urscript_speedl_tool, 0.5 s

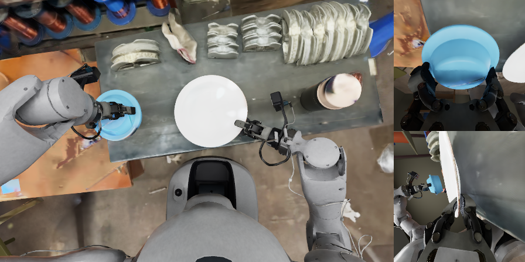R 80 659 32, -82 44 37, 41 90 -18, 4. L -298 593 55, 0 100 0, 98 0 21, 115. Camera 836, -8 100 1, 100 8 0

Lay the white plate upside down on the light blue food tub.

speedl(in_tool([0.004, -0.035, -0.010, 0.01, 0.01, -0.08]), a=5) # right
rq_move(255) # right
speedl(in_tool([0.011, -0.056, 0.001, 0.00, -0.01, -0.15]), a=5) # left
rq_move(96) # left
